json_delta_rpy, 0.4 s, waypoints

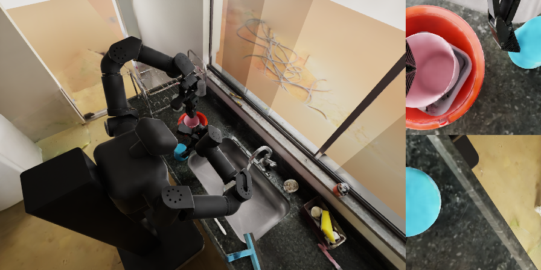R 227 121 178, -43 38 -82, 64 76 1, 66. L 370 227 288, 1 -1 -100, -34 94 -1, 0. Camera -12 -460 1181, 33 49 -81, 83 -56 0

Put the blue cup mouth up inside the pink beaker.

{"right": {"position": {"x": -17.9, "y": 13.8, "z": 94.6}, "rotation": {"roll": 20.7, "pitch": 8.4, "yaw": 5.6}, "grip": 0.27}, "left": {"position": {"x": 0.0, "y": -0.1, "z": 0.0}}}
